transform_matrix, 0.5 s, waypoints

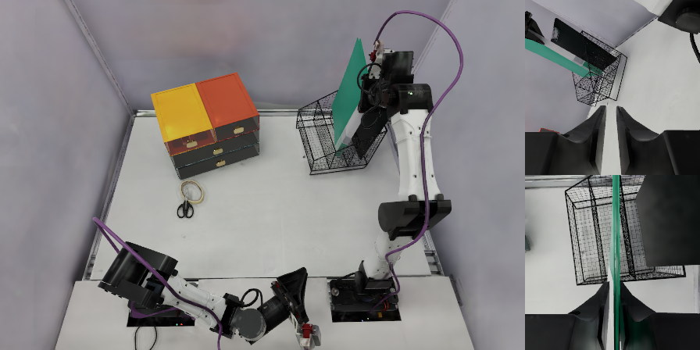R 453 -296 357, 77 2 -64, -1 -100 -4, 9. L 10 -101 208, 53 -85 2, -44 -30 -85, 10. Camera -162 9 970, 53 -1 -85, -2 -100 0
right matrix: 0.644 -0.011 0.765 0.453 -0.036 -0.999 0.016 -0.296 0.764 -0.038 -0.644 0.357; gripper: 0.009
left matrix: -0.729 -0.439 0.526 0.010 -0.436 -0.295 -0.850 -0.101 0.529 -0.849 0.024 0.208; gripper: 0.010

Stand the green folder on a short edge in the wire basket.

right matrix: 0.696 0.076 0.714 0.473 -0.009 -0.993 0.114 -0.318 0.718 -0.086 -0.691 0.321; gripper: 0.000
left matrix: -0.729 -0.439 0.525 0.010 -0.435 -0.296 -0.851 -0.101 0.529 -0.848 0.024 0.208
